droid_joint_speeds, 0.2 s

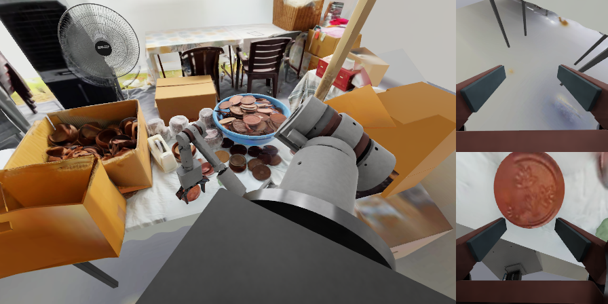R joints 114 -81 -82 -103 6 129 12, 429 -386 13, -1 -1 -100, -33 -94 1, 76. L joints -80 -88 102 -103 13 45 -18, 646 397 -81, 75 0 -66, 2 -100 2, 78. Torso joints 515. Base. Head -60 44. Camera 81 -52 727, 35 -62 -70, -87 -50 0

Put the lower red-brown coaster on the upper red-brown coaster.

[0.05, 0.04, 0.06, -0.10, 0.04, 0.19, 0.00, 0.08, 0.00, 0.00, 0.00, 0.00, 0.00, 0.00, 0.00, 0.00, 0.000, 0.000, 0.000, 0.00, 0.00, 0.00]
